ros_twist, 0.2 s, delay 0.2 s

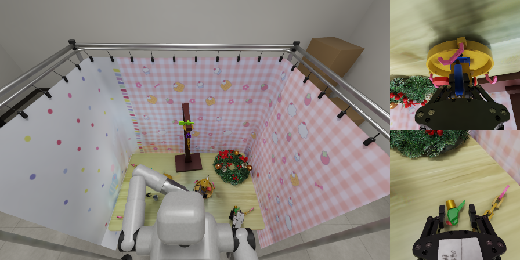R 207 -322 42, 87 -32 -37, -33 -94 3, 38. L 313 -88 83, 46 -22 -86, 38 93 -3, 12. Camera -113 -31 1173, 69 0 -72, 0 -100 1

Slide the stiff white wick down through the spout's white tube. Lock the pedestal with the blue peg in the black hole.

right_twist: {linear: {x: -0.025, y: 0.011, z: -0.005}, angular: {x: 0.11, y: 0.02, z: 0.06}}
right_gripper: {position: 0.038}
left_twist: {linear: {x: -0.006, y: 0.001, z: -0.006}, angular: {x: -0.01, y: 0.03, z: 0.01}}
left_gripper: {position: 0.000}
